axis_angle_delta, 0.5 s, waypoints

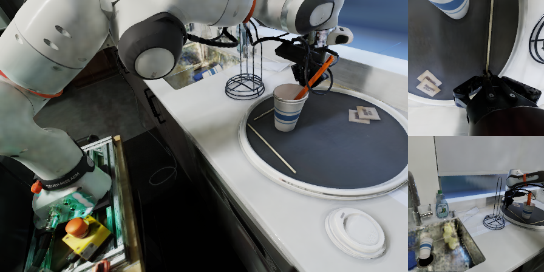R 787 -37 43, 1 1 -100, -7 100 1, 4. Camera 271 -492 464, 19 71 -68, 91 -39 -16

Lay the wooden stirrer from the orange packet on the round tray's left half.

position: 0.1 -0.1 0.0; rotation: -0.53 -0.14 -0.84 0.9; gripper: 0.0
